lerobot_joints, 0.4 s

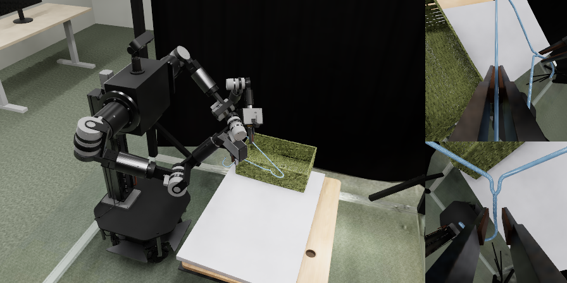R joints 160 -106 -101 -63 24 127 -19, 590 -79 237, 0 26 -97, 80 -58 -16, 18. L joints -136 -98 135 -100 -36 100 -35, 634 69 267, 25 -51 -83, -56 -77 30, 4. Torso joints 474. Base. Camera 950 -1459 1326, -27 78 -56, 95 32 0
{"right_j1.pos": 159.9, "right_j2.pos": -105.6, "right_j3.pos": -100.5, "right_j4.pos": -63.5, "right_j5.pos": 23.9, "right_j6.pos": 126.8, "right_j7.pos": -19.3, "right_grip.pos": 24, "left_j1.pos": -136.5, "left_j2.pos": -98.1, "left_j3.pos": 135.2, "left_j4.pos": -100.5, "left_j5.pos": -36.4, "left_j6.pos": 99.8, "left_j7.pos": -35.1, "left_grip.pos": 5, "t1.pos": 474.0, "forward.pos": 0.0, "left.pos": 0.0, "turn_left.pos": 0.0}

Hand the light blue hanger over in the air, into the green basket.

{"right_j1.pos": 159.6, "right_j2.pos": -103.1, "right_j3.pos": -97.3, "right_j4.pos": -70.1, "right_j5.pos": 26.4, "right_j6.pos": 130.7, "right_j7.pos": -19.4, "right_grip.pos": 100, "left_j1.pos": -136.5, "left_j2.pos": -98.1, "left_j3.pos": 135.2, "left_j4.pos": -100.5, "left_j5.pos": -36.3, "left_j6.pos": 99.8, "left_j7.pos": -35.1, "left_grip.pos": 0, "t1.pos": 474.0, "forward.pos": 0.0, "left.pos": 0.0, "turn_left.pos": 0.1}
